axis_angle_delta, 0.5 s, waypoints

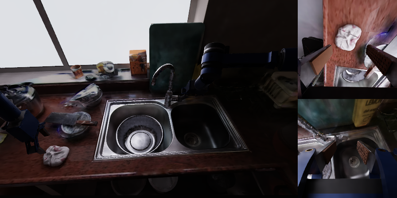R 604 -228 160, 61 -8 -79, -13 -99 0, 49. L 330 446 117, 5 0 -100, 96 28 5, 74. Base. Camera 17 -2 670, 73 0 -68, 0 -100 -1

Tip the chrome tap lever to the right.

done
